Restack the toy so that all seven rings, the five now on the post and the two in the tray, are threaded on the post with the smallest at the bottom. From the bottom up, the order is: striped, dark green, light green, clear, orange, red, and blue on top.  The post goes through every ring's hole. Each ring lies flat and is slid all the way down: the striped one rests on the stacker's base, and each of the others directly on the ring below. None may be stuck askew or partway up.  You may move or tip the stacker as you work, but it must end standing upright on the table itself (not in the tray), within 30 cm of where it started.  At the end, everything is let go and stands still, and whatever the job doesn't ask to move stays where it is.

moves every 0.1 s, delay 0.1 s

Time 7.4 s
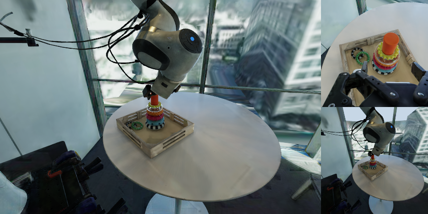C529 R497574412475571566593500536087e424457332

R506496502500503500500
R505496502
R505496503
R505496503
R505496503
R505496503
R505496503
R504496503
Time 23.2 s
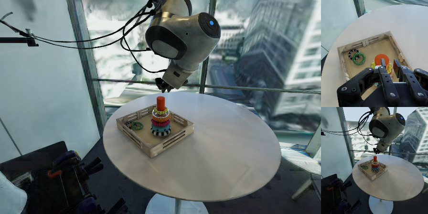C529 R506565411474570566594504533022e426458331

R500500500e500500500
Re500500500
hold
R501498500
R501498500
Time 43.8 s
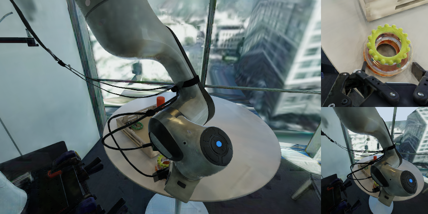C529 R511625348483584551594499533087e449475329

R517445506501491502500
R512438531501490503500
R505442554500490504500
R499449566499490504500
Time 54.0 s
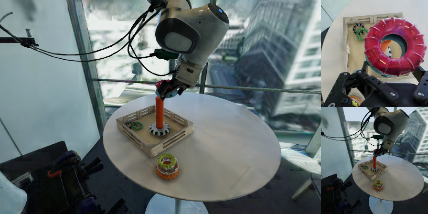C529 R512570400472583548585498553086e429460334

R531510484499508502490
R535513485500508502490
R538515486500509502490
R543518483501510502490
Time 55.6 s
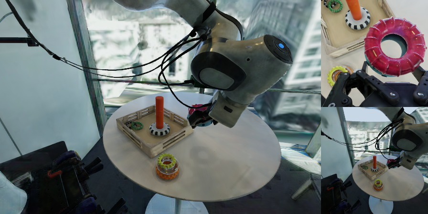C529 R541588371485583554597501525086e447473331

R538527488501507499490
R538530487500507499490
R539532487500508499490
R542535485500509499490
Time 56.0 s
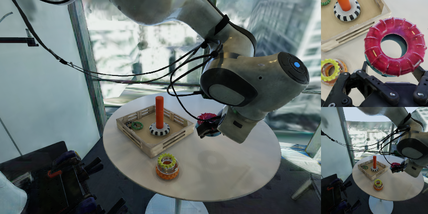C529 R548594366488583554598501519086e451478330

R535530489501507499490
R534534490501508499490
R534538491501509499490
R536543490500509499490
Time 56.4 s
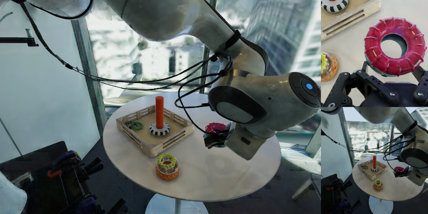C529 R554601360493583555599501512086e456485329

R530536494500507499490
R527537497501507500490
R524536501501507500490
R522535503501507499490
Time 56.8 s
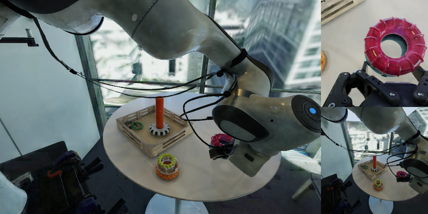C529 R559612356496583555600501505086e461492329

R520532503501507499490
R517528505501505500490
R515524505502504500490
R514521506502503500490
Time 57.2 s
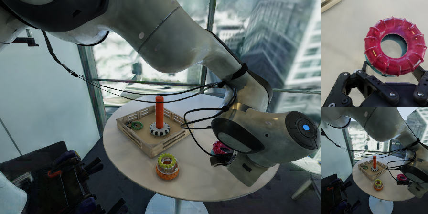C529 R561619355498584555600501502086e463497329

R514519506502503499490
R513518506501503499490
R512515506
R512515506
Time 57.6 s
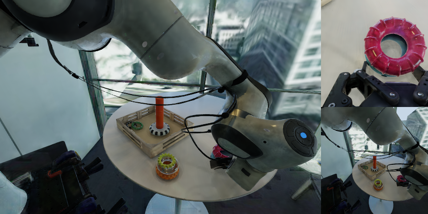C529 R561622355499584555600501501086e464499328

R512515506
R512515506
R511513506
R511511506
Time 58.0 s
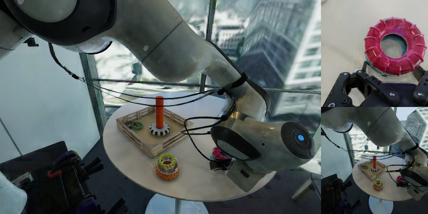C529 R561624355499584554600501501086e464500329

R511509505
R511508505
R511508505502501499514
R509508504
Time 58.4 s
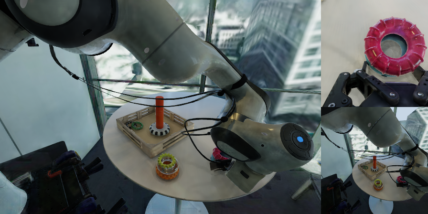C529 R563625356499583555600501500086e465501328

R507506503
R505504503
R504503503
R503502503
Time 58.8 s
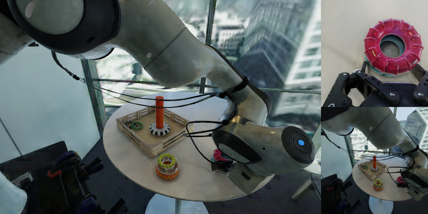C529 R564626356500583555600500500088e465503328

R502503503
R502503502
R502503502
R502503502
R501503502
R501503502
R501503502
R501502502
R501502502
R501502501
R501502501
R501502501
R501502501
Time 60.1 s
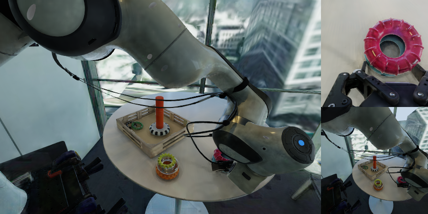C529 R564626356500583556600500500088e466504328

hold
hold
hold
hold
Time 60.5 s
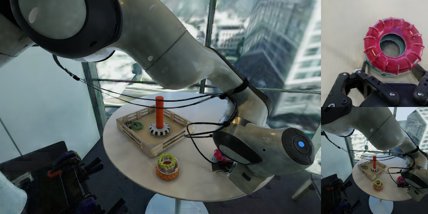C529 R565626356500583556600500500088e466504328

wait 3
R499493487
R499486474
R498486474
R487472470501497501500
R475460470502494501500
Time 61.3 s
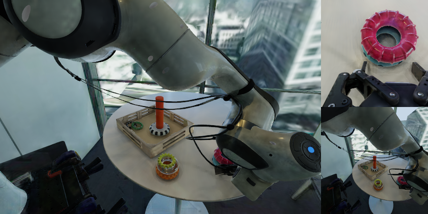C529 R566625350501583556600500498088e466502325

R458450485503491501500
R443444501503490501500
R437450515503490501500
R435457523502491502500
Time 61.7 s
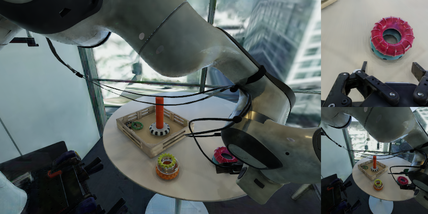C529 R561614347499580560600500503088e463495323

R436465526501491502500
R448477517500493501500
R451479516501493501500
R452479517501494500500
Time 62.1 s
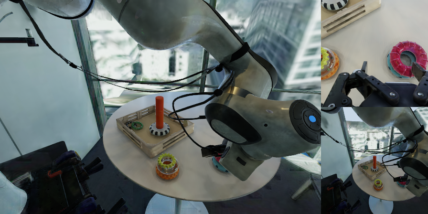C529 R549604357494578562600501509088e456483326

R450477520501493500500
R458481515500494500500
R458480517500494500500
R457481519500494499500
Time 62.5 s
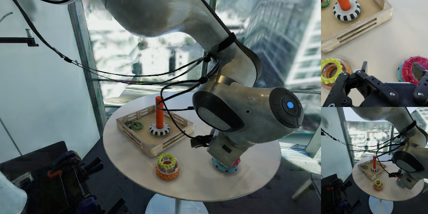C529 R542600363490577563599502513088e452477327

R454480523500494499500
R461484516500495499500
R461484517500495499500
R460485519500495499500
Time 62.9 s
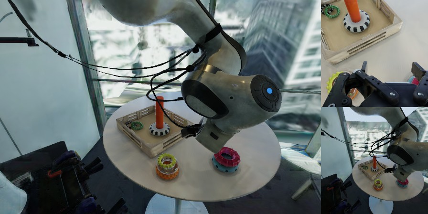C529 R534595371487575565598502517088e447473329

R457484523500494499500
R464487516499495498500
R464487518500496498500
R462487520500496498500
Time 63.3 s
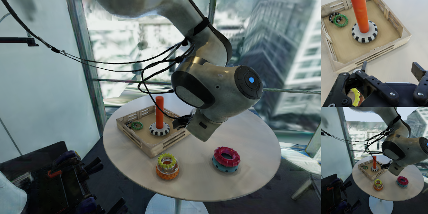C529 R526591380483574565597502522088e442469330

R459486524501495498500
R466489518500497498500
R466489520500497498500
R466490523501497499500
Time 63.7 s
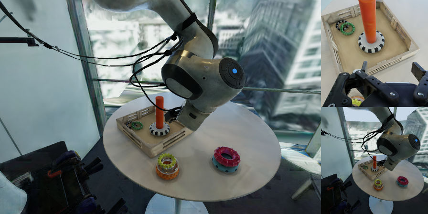C529 R518588389480573566596502527088e438466331

R463490528501496499500
R469492519
R470495521500497499500
R469498524501498499500
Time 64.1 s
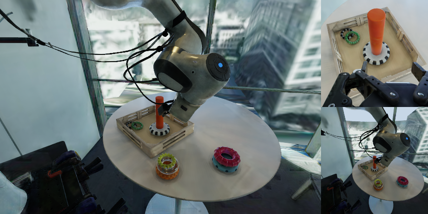C529 R511586398477571566595501531088e436464333

R469499527501498499500
R471504528500498499482
R475506525499499498482
R480507518499500498485
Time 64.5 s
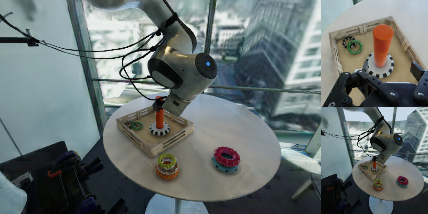C529 R506587407475570567594501534080e434464335

R484508514499501499495
R486508510
R488509508
R490508504
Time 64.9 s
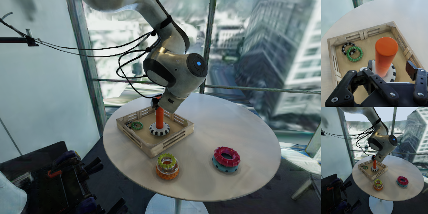C529 R502587414475569568594500534069e434465337

R491507503
R492506503
R492506504
R492506505
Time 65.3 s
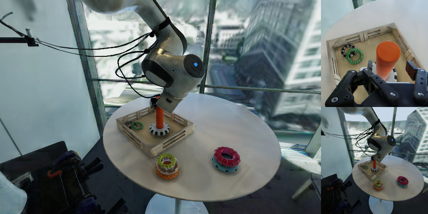C529 R501588417475569568594500534069e433465338

R492507506
R493506503
R495506501
R496505498
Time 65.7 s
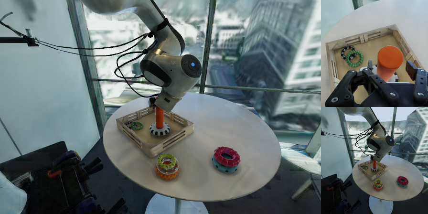C529 R500589419475569568594500534069e433465339

R497504497
R497504497
R497504497
R497504497
R497504497
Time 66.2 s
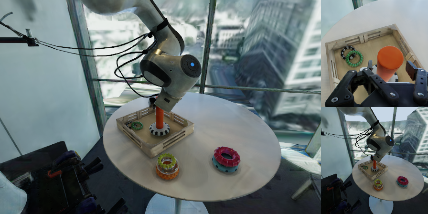C529 R500589419476570568594500534069e433465339

R496503497
R496502497
R497501497
R498500497
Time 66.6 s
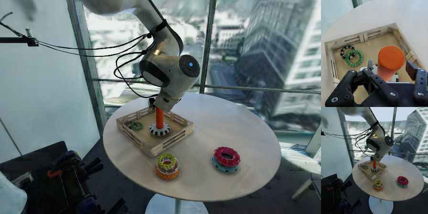C529 R500590418476570567594500533069e433465339

R498500497
R498500497
R498499497
R498499498
R498499498
R499498498
R499498498
R499498498
R499498498
R499498498499499500460
R498498498500499500460
R498498499500499500460
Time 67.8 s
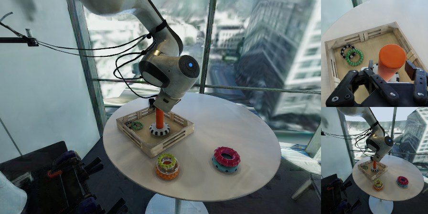C529 R500590418476571567594500533057e433465339

R498498499500499500461
R498498499500499500470
R498498499500499500478
R498498499500499500478
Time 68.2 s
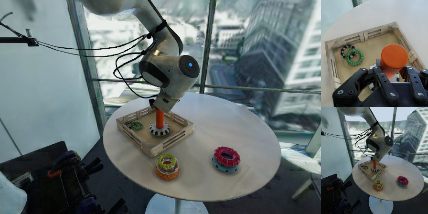C529 R499590418476571566594500534040e433465339

R498498499500499500478
R498498499
R498498499
R498498499
R499498498
R499498498
R499498498
R499498499
R499498499
R499498499
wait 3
R500495500
R500490500
